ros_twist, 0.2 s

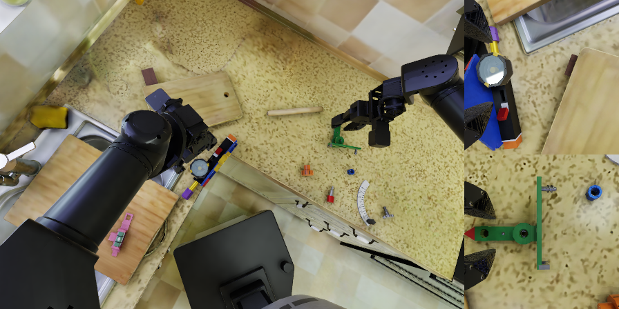R 427 -496 26, -4 2 -100, 48 88 0, 44. L 479 42 105, -12 -4 -99, 34 -94 0, 82. Camera 363 79 799, 13 -20 -97, -36 -92 14

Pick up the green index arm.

right_twist: {linear: {x: -0.001, y: 0.001, z: -0.012}, angular: {x: 0.00, y: 0.00, z: 0.00}}
right_gripper: {position: 0.044}
left_twist: {linear: {x: 0.000, y: 0.000, z: 0.000}, angular: {x: 0.00, y: 0.00, z: 0.00}}
left_gripper: {position: 0.083}
